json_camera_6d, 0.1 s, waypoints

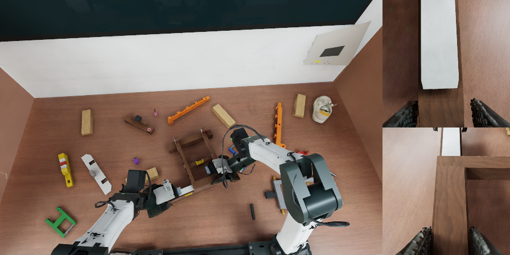R 82 198 794, -71 57 40, -37 -80 48, 28. L -90 279 791, 55 25 79, 35 80 -49, 45. Camera 865, -1 -48 -88
{"right": {"position": [0.082, 0.198, 0.794], "rotation": [-0.595, -0.197, -0.780, -0.368, -0.795, 0.482], "gripper": 0.028}, "left": {"position": [-0.090, 0.279, 0.791], "rotation": [0.757, -0.547, -0.358, 0.345, 0.800, -0.491], "gripper": 0.045}}

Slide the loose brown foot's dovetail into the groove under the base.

{"right": {"position": [0.080, 0.199, 0.792], "rotation": [-0.585, -0.204, -0.785, -0.366, -0.797, 0.480], "gripper": 0.000}, "left": {"position": [-0.099, 0.286, 0.797], "rotation": [0.774, -0.554, -0.308, 0.373, 0.791, -0.485], "gripper": 0.045}}
